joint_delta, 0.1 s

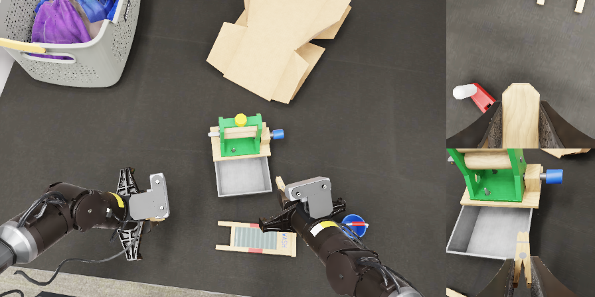R joints 40 84 -29 33 -10 -16, 290 -108 118, 64 39 -66, 37 -91 -18, 11. L joints -24 81 -38 -21 36 65, 222 144 100, 17 -31 -93, -96 -26 -8, 25. Camera 85 -12 854, 36 4 -93, 12 -99 0

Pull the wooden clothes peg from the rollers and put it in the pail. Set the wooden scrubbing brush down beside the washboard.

R405425515439670539489 L397516478479528631490
